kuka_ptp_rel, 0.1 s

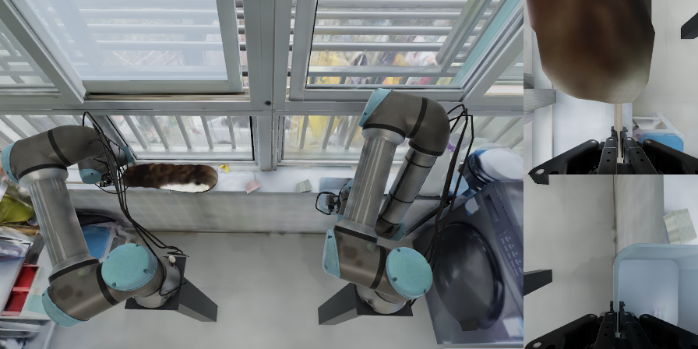R joints 72 -23 141 -216 -88 74, 373 -321 96, 15 -1 -99, 99 -4 15, 4. L joints 120 -14 75 -151 -90 -60, 544 808 20, -1 -1 -100, -100 0 1, 6. Camera -171 -5 1310, 52 3 -86, 3 -100 -2

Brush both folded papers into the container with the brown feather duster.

R: PTP_REL {A1 0.64, A2 0.58, A3 0.30, A4 -0.96, A5 -0.04, A6 0.25}
R: GRIP(0.0)
L: PTP_REL {A1 0.07, A2 -0.71, A3 0.61, A4 0.34, A5 -0.40, A6 -0.02}
L: GRIP(0.2)
